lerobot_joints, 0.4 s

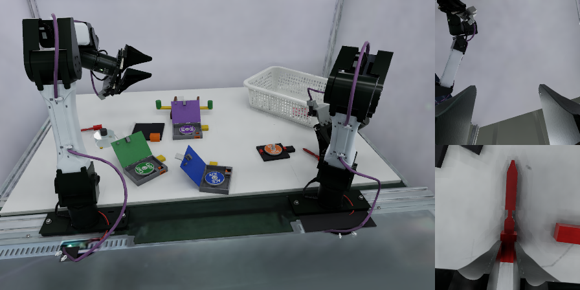R joints -36 66 27 -35 -32 -61, 189 -368 19, 49 29 -82, 50 -87 -1, 15. L joints 3 103 89 -60 64 -83, 374 161 255, 16 -89 -43, 93 0 36, 72. Camera -575 52 607, 82 -9 -56, -11 -99 0
{"right_j1.pos": -35.7, "right_j2.pos": 65.8, "right_j3.pos": 26.7, "right_j4.pos": -34.8, "right_j5.pos": -31.9, "right_j6.pos": -61.1, "right_grip.pos": 17, "left_j1.pos": 3.1, "left_j2.pos": 103.2, "left_j3.pos": 89.4, "left_j4.pos": -60.0, "left_j5.pos": 63.9, "left_j6.pos": -83.4, "left_grip.pos": 79}

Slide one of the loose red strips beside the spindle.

{"right_j1.pos": -35.9, "right_j2.pos": 65.2, "right_j3.pos": 26.5, "right_j4.pos": -34.6, "right_j5.pos": -32.8, "right_j6.pos": -61.5, "right_grip.pos": 0, "left_j1.pos": 3.1, "left_j2.pos": 103.2, "left_j3.pos": 89.4, "left_j4.pos": -60.0, "left_j5.pos": 63.9, "left_j6.pos": -83.4, "left_grip.pos": 80}
